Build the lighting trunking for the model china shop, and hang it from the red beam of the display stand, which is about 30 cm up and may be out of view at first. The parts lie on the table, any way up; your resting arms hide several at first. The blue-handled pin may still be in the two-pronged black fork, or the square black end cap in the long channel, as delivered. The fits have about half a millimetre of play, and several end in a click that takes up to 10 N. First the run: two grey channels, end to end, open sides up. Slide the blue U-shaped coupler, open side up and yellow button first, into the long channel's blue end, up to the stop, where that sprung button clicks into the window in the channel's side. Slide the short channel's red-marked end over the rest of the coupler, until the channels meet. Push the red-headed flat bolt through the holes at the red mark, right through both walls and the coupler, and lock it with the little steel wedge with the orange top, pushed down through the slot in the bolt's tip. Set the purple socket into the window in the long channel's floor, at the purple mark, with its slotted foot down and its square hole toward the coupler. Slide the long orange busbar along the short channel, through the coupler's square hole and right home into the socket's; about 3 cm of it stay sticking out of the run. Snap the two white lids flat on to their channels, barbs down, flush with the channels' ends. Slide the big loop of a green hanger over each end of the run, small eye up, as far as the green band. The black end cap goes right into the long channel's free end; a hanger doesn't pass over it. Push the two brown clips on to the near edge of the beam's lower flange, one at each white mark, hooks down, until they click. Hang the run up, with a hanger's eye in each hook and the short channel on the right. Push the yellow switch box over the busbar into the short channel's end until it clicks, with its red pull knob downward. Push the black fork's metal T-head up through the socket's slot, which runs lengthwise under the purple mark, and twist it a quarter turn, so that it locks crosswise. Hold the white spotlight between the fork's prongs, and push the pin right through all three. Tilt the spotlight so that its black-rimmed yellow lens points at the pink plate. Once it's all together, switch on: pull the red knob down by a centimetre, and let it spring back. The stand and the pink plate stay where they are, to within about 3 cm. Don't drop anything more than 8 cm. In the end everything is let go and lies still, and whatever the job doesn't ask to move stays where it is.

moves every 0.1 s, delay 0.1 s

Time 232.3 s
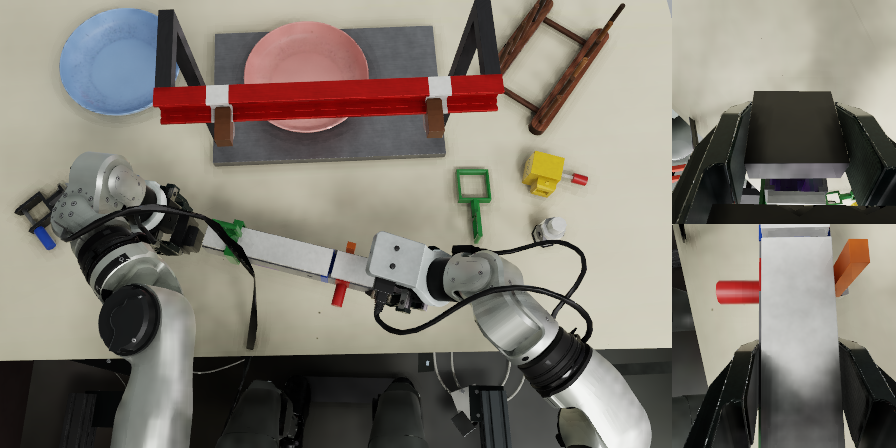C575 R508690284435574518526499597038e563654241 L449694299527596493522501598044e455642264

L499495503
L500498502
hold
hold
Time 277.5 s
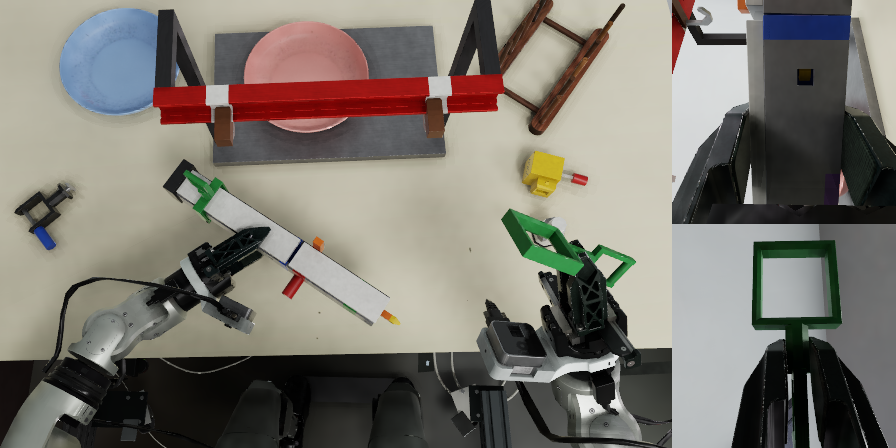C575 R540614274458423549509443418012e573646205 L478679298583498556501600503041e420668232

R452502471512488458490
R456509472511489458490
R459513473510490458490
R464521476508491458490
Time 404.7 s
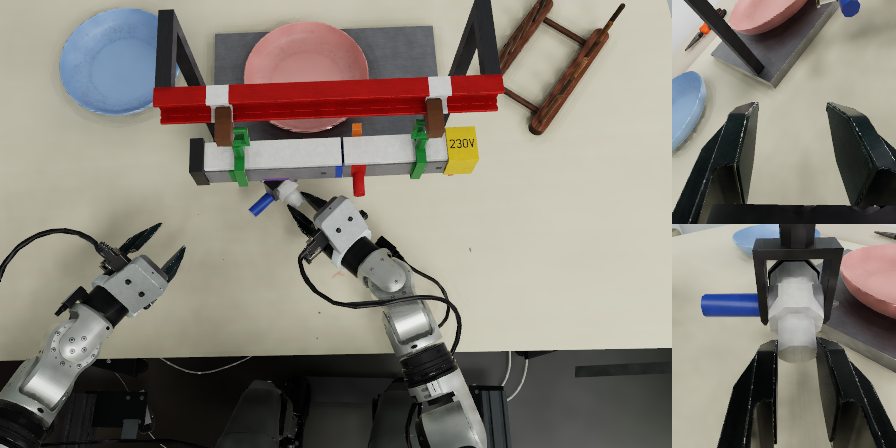C575 R482695313430519569570501571020e532683238 L445688299549534580563550441038e411653220

hold
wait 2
Re512494506
Re523487513
R498501499e529480518
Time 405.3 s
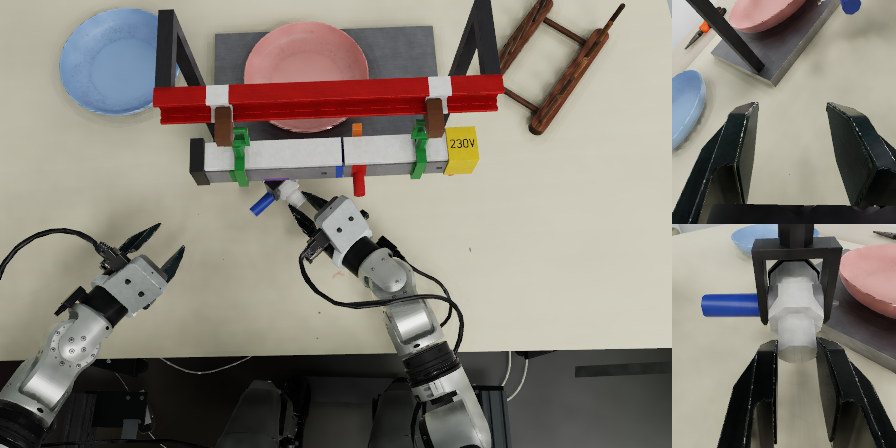C575 R483695313431520569570499571020e535681240 L445688299549534580563550440038e411653220

R493501497499499503490e523476520
R499502499e522471522
R505501502e518471521
R510503504499503500490
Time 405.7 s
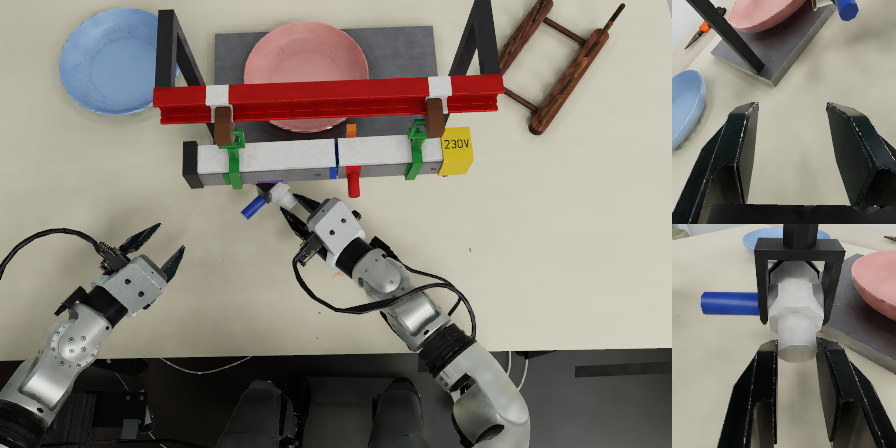C575 R479694311427518566568500574020e542674245 L445688299549534580563550440038e411653220

R511504505498504499490
R514503508499505498490
R512502508500504497490
R510501506500504498490
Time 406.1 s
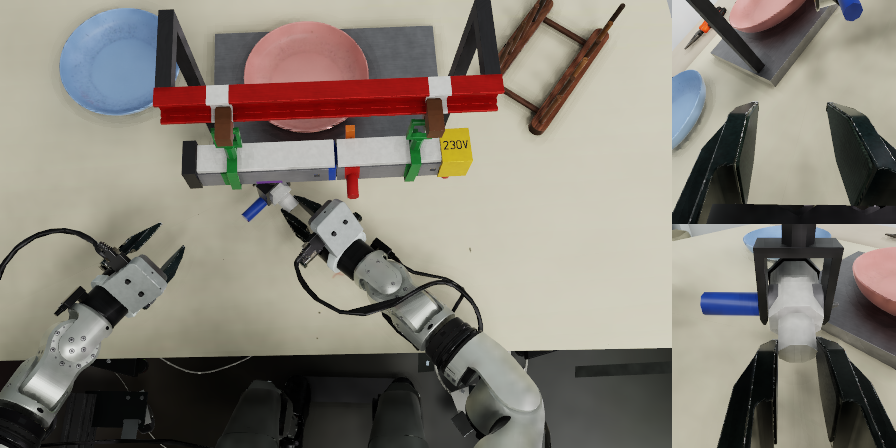C575 R481695312428518567569501573020e544671247 L445688299549534580563550440038e411653220

R506501504
R503501502
R502500501
R502500501
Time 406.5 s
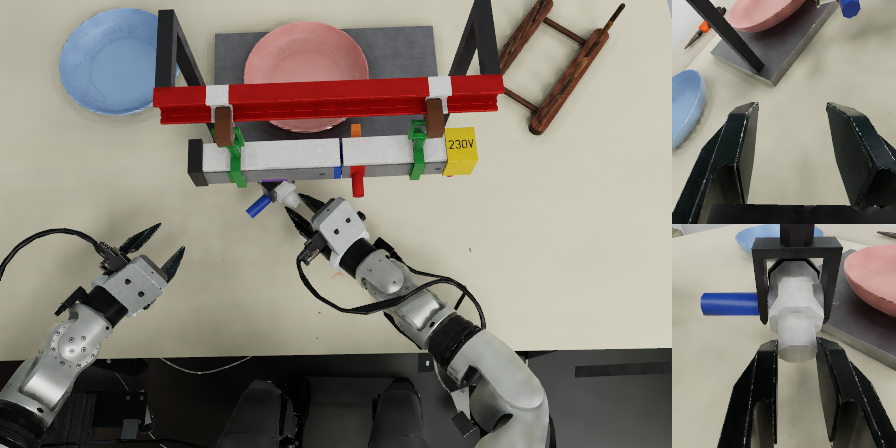C575 R481695312429519568570501572020e544670248 L445688299549534580563550440038e411653220

hold
hold
R500500500500508500490
R500499500499516500490
R498499498497521499490
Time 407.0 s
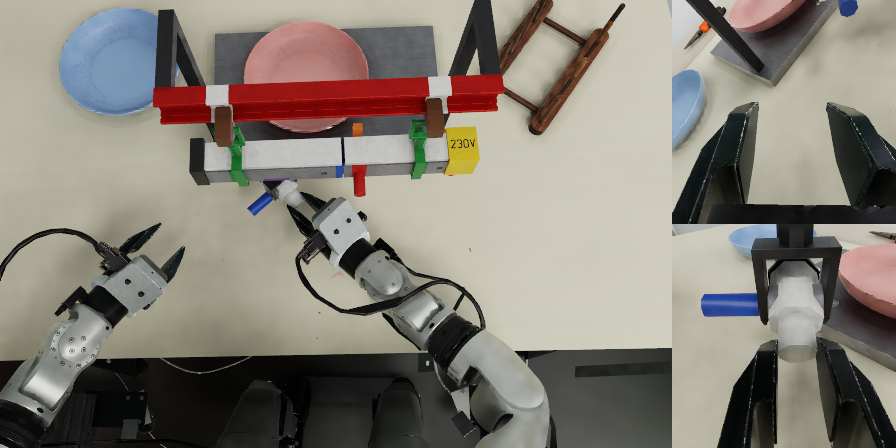C575 R482695313436519574576501565020e544671248 L445688299549534580563550440038e411653220

R496499496496521497490
R495499496494521497490
R496498496493521496490
R497498497491521496490
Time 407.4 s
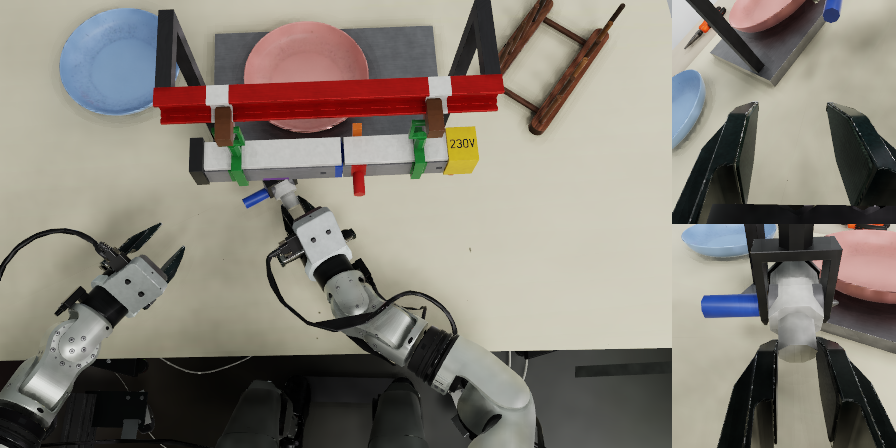C575 R480695312458526587590501543020e539673248 L445688299549534580563550440038e411653220

R497497497490520495490
R498497498488519496490
R497497498487518496490
R499498500486518496490
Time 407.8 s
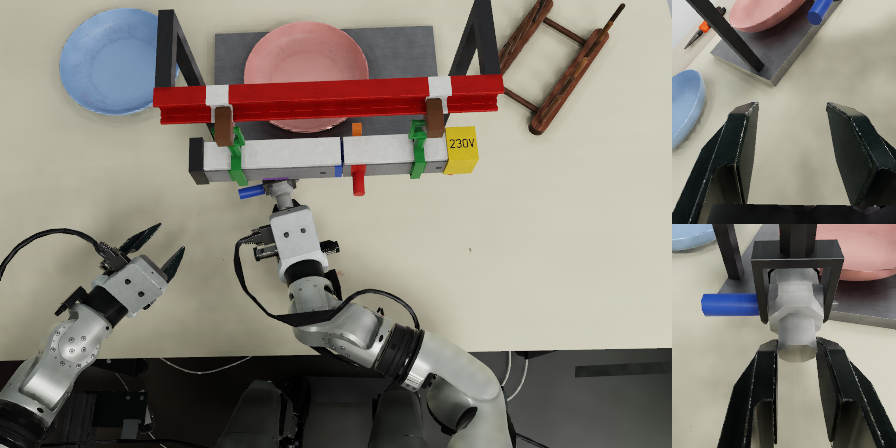C575 R479694311480540590598501521020e530672250 L445688299549534580563550440038e411653220

R499498500485518497490
R499498500484518498490
R499498500484517499490
R501499501490511499490
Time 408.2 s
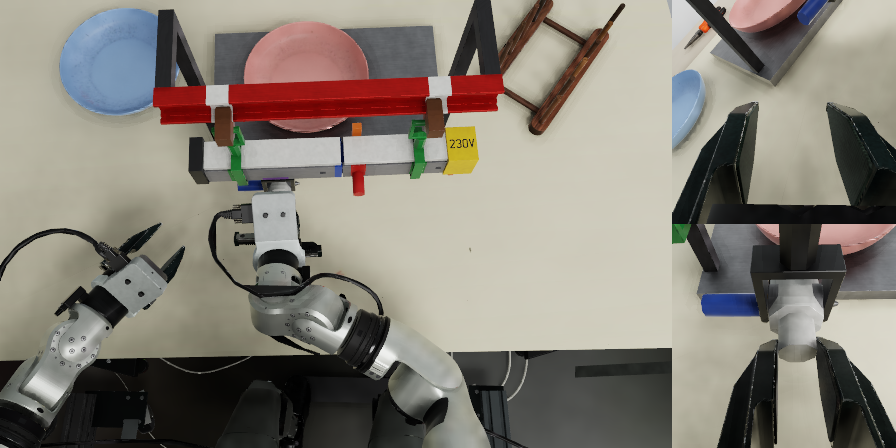C575 R478693311500556583600501500020e521669253 L445688299549534580563550440038e411653220

R502500501495505499490
hold
hold
hold
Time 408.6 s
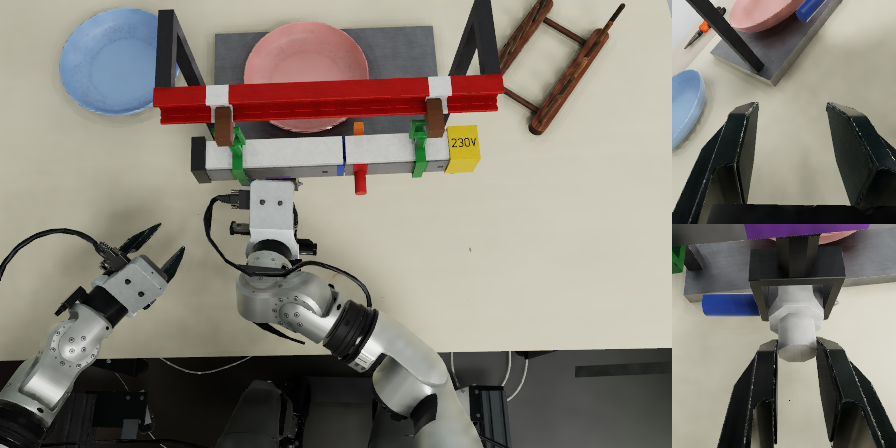C575 R478693312503560580600501495020e518667253 L445688299549534580563550440038e411653220

hold
R499500500501500499521
R499500500501500499521
R499499500501500499517
hold
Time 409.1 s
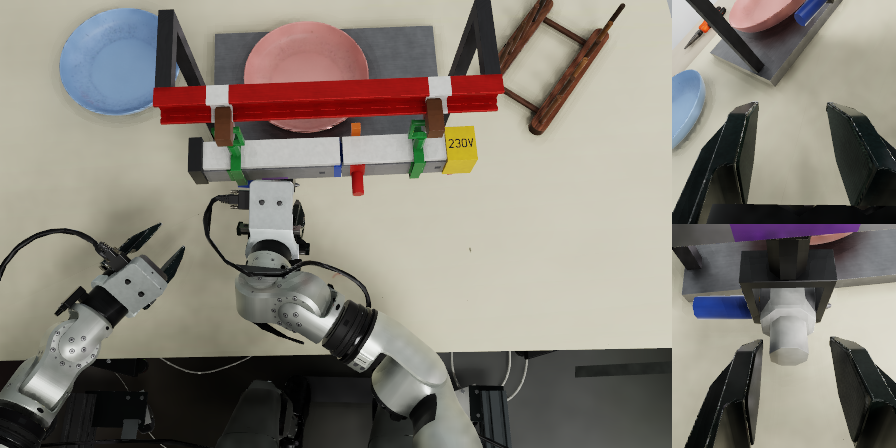C575 R478693312504560580600500495039e518667253 L445688299549534580563550440038e411653220

hold
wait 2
R500496495
R500491490
R502488487
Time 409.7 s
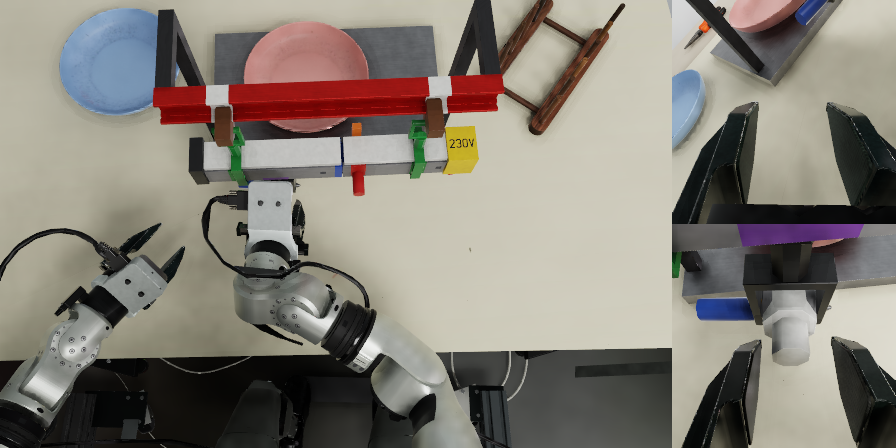C575 R478691311505558581600499495039e518668253 L445688299549534580563550440038e411653220

R504488486500499501500
R519489491505499501500
R532490495509498501500
R552490501517496501500
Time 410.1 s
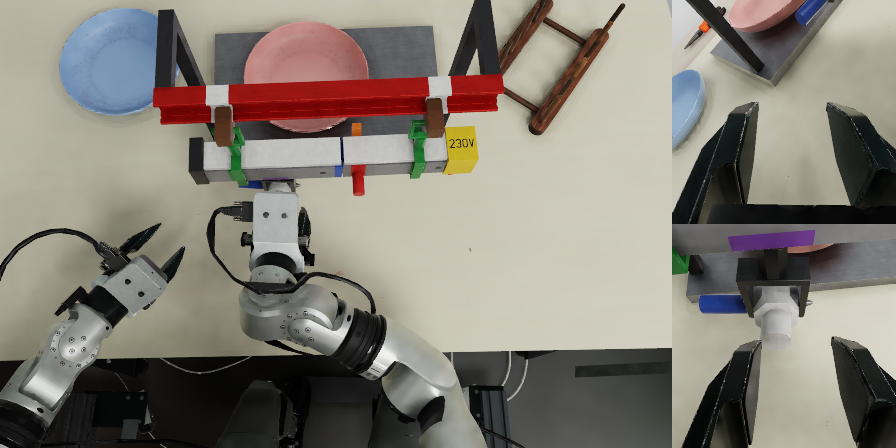C575 R485688308506555583600499494039e527670251 L445688299549534580563550440038e411653220

R563490505522495501500
R571490509526495502500
R567488510527494503500
R568487513528495502500
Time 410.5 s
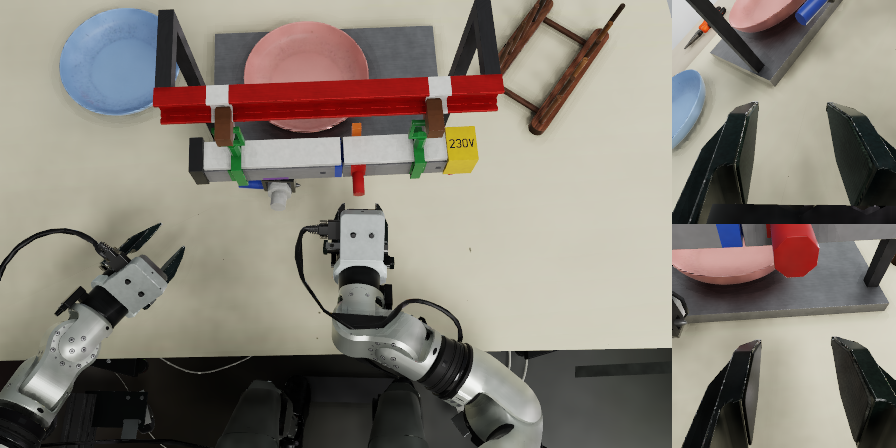C575 R511688309503532595600498498039e548673241 L445688299549534580563550440038e411653220

R568485515528495502500
R559486514524496502500
R552488512520498501500
R531490507512499501500
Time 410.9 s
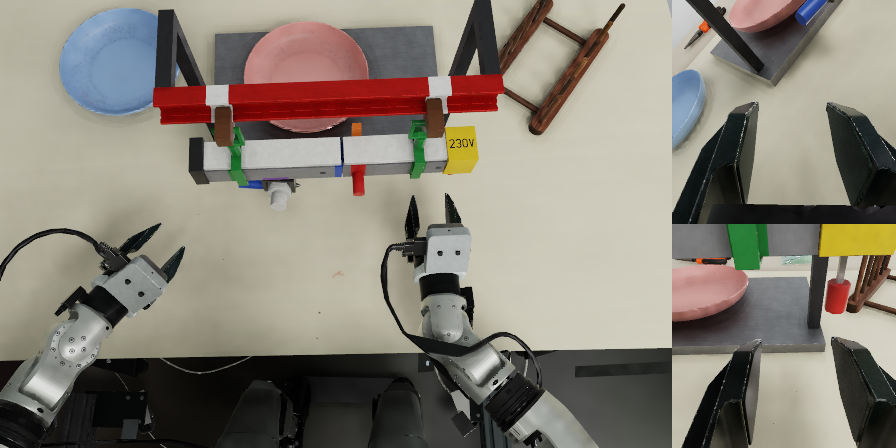C575 R531686313495506600600501504039e560671230 L445688299549534580563550440038e411653220

R519494504506501500500
R509496501
R508499500
R507499500
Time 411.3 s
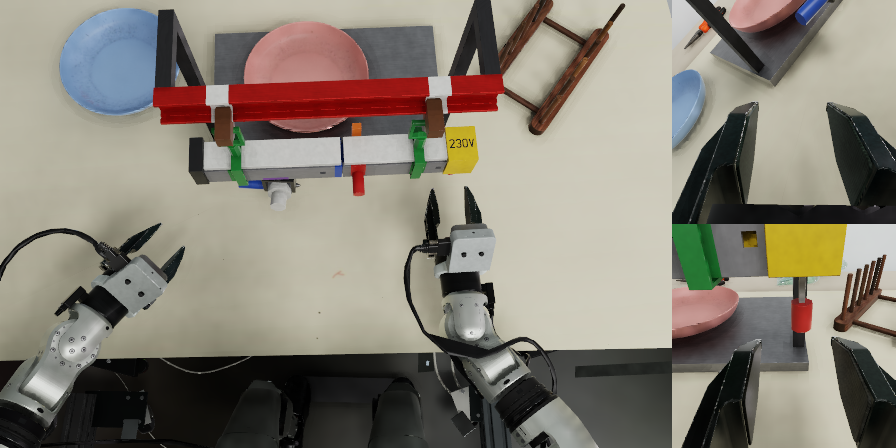C575 R534684314495502600600501505039e560671229 L445688299549534580563550440038e411653220

R507499500
R505499500
R503500500
hold
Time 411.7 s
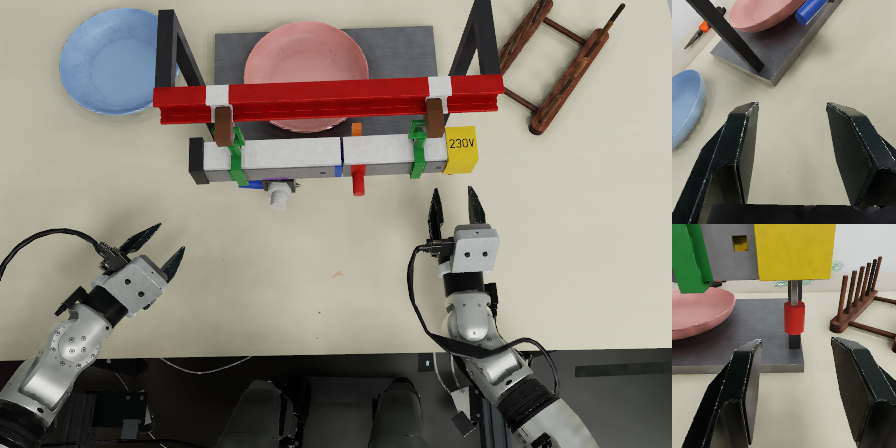C575 R535684314496501600600500504039e560671229 L445688299549534580563550440038e411653220

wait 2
R500500513500501499500
R498499526
R498500529
R499503523
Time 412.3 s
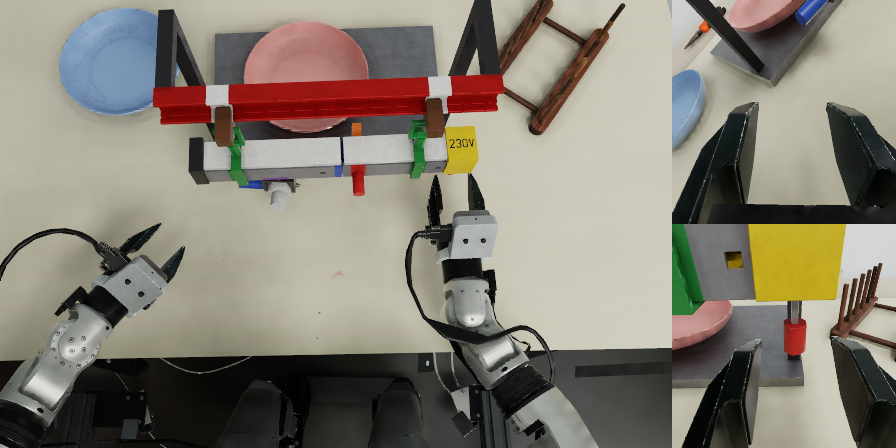C575 R534683321497499600600499503039e558672233 L445688299549534580563550440038e411653220

R500504512
R500503505
R499501501
R497500501
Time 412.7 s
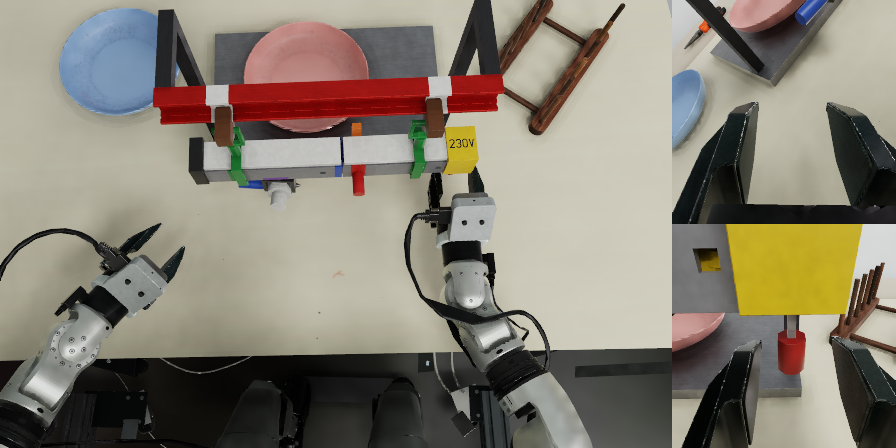C575 R535684324497501600600499503039e556672236 L445688299549534580563550440038e411653220

R498500501
R498500501
R498499501
R498500501
hold
